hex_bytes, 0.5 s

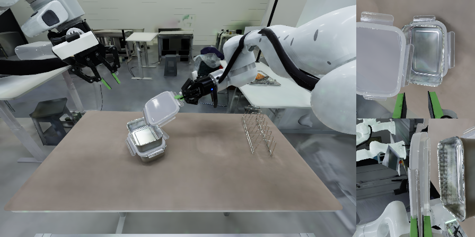R 7 318 570, -91 31 -29, 30 95 7, 4. L -200 194 443, 35 93 12, -79 36 -49, 27. Camera 566, 2 60 80, 100 -3 0

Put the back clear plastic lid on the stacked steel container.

7F38ACAF193864173BFFF800800800800800800AE3
